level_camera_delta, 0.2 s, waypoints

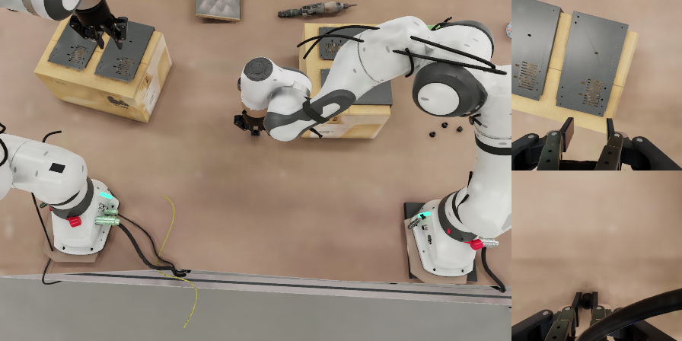R 12 1190 545, 0 100 0, 100 0 -3, 16. L -372 906 665, 1 100 0, 100 -1 -3, 44. Camera 1205, 1 94 33, 100 -1 0

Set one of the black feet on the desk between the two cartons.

R501497500500500500484 L500500500500500500499
